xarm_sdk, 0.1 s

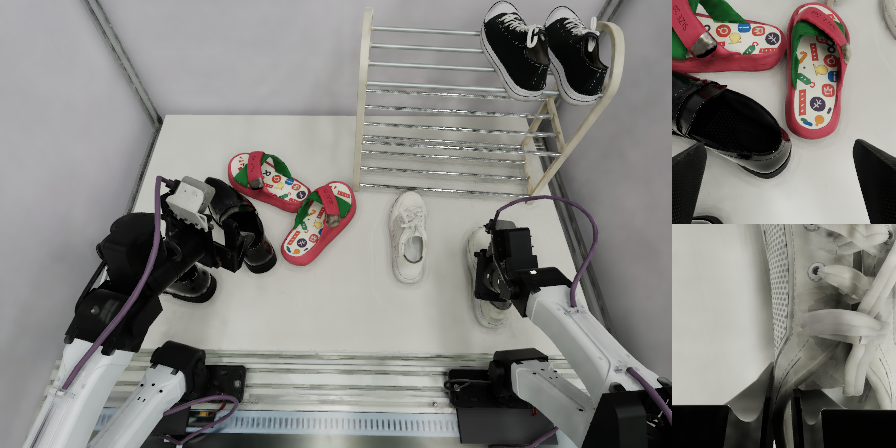R 203 -297 47, 49 -6 -87, -10 -100 1, 6. L 232 221 254, 85 -41 -33, -42 -90 3, 87. Camera -119 15 861, 51 1 -86, 2 -100 -1
right.set_servo_cartesian([203.4, -296.8, 47.3, 179.5, -29.4, -5.5])
right.set_gripper_position(60)
left.set_servo_cartesian([231.8, 220.7, 253.5, 174.0, -70.7, -19.5])
left.set_gripper_position(850)

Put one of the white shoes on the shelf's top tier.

right.set_servo_cartesian([204.3, -296.0, 69.2, 179.9, -29.1, -5.6])
right.set_gripper_position(0)
left.set_servo_cartesian([228.3, 196.0, 259.8, 212.6, -75.1, -69.1])
